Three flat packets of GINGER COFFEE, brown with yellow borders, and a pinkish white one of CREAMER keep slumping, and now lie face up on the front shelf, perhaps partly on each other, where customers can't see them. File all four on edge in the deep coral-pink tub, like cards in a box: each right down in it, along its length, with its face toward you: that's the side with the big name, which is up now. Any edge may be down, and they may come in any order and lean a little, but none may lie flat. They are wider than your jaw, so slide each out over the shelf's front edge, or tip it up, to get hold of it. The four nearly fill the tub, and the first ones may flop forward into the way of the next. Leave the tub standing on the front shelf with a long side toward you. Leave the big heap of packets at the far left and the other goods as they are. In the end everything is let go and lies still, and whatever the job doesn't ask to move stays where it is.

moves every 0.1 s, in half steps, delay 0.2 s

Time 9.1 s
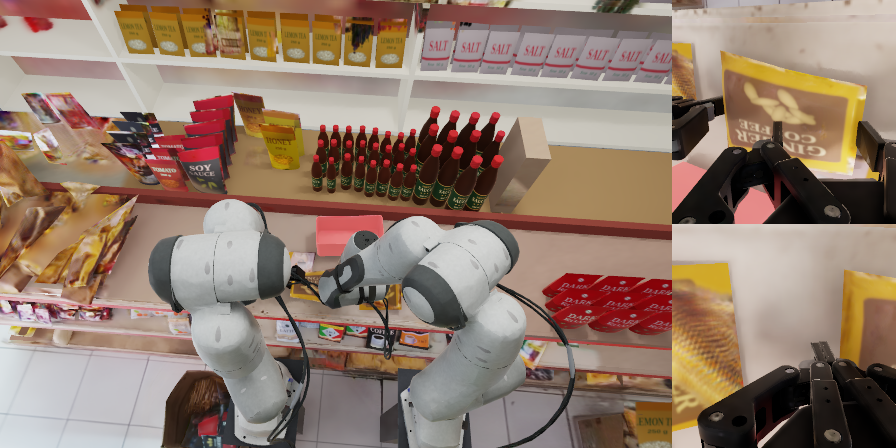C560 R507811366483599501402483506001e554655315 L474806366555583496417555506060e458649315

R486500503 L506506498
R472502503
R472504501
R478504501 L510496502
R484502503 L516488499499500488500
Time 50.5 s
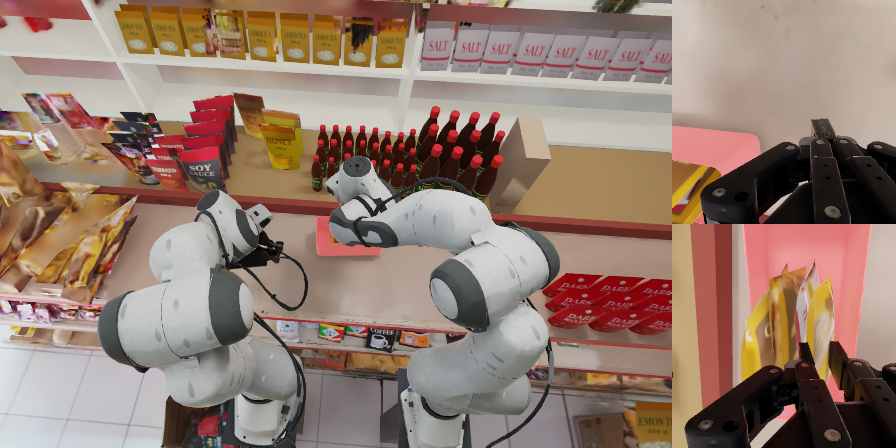C560 R514777405500600510500510400025e566651310 L458785379537593497407537507001e444646292

R500462496
R509442484
R517436473
R530444457
R535458446
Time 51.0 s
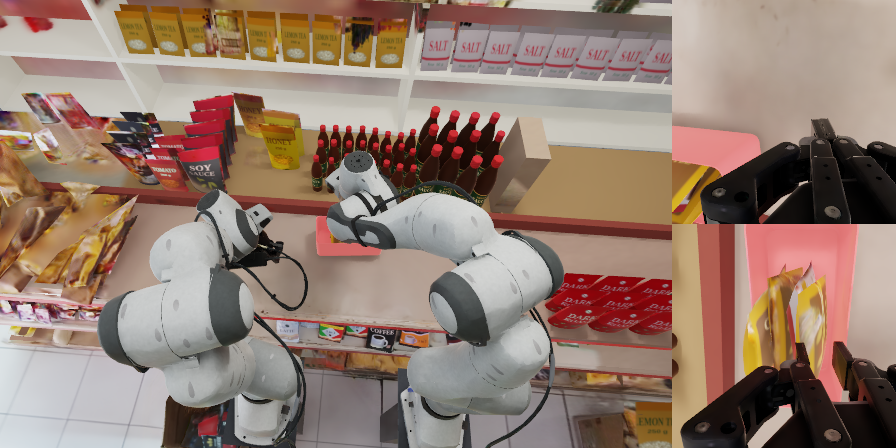C560 R516765402500599510500510401025e564648300 L458785379537593497407537507001e444646292

R530478459
R519484475
R506496490
R502498494
R498500496
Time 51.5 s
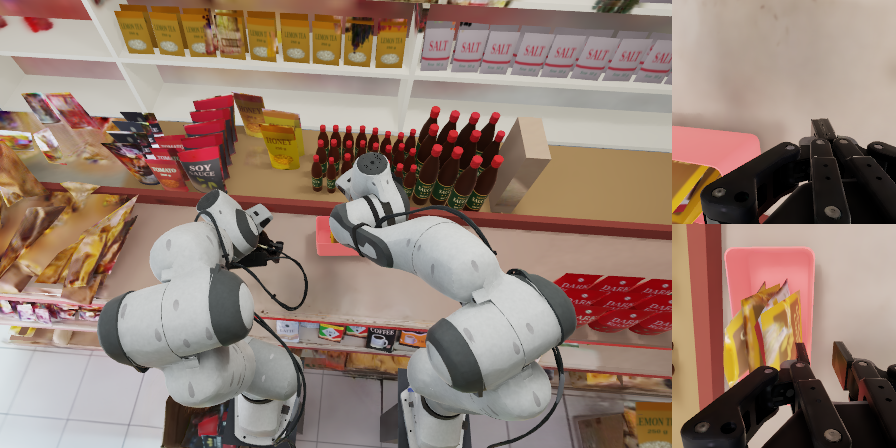C560 R521760395500600510500510400025e561646287 L458785379537593497407537507001e444646292

hold
hold
hold
hold
hold
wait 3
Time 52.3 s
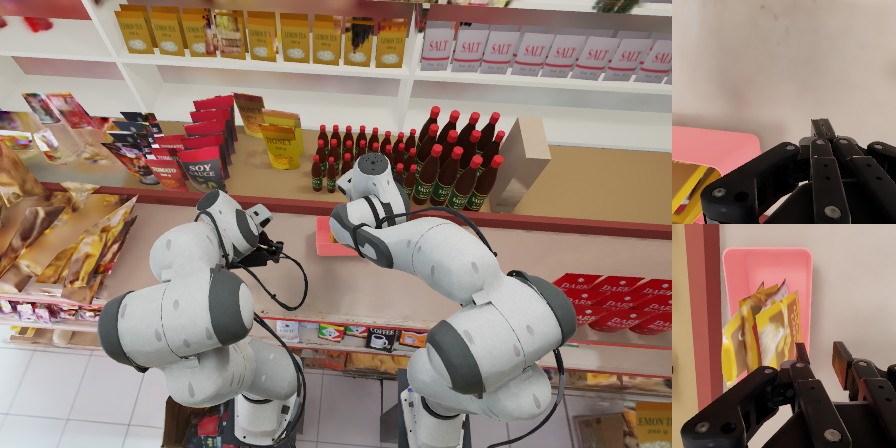C560 R521760394500600510500510400025e561646286 L458785379537593497407537507001e444646292

hold
hold
hold
hold
hold
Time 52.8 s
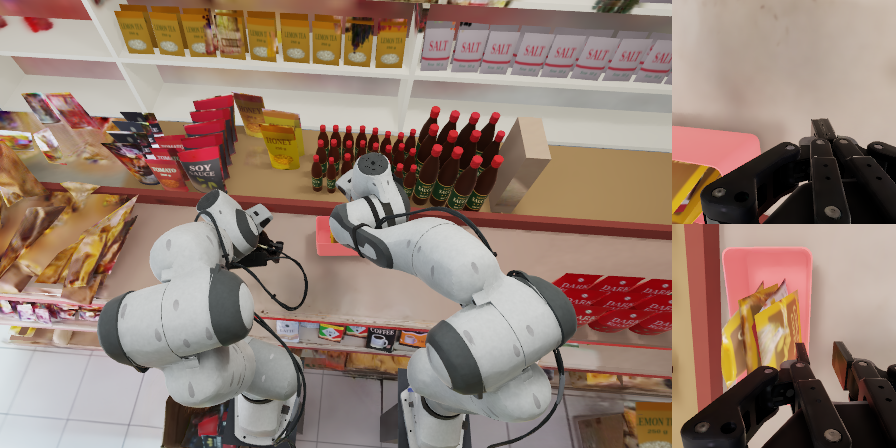C560 R521760394500600510501510400025e561646286 L458785379537593497407537507001e444646292

done
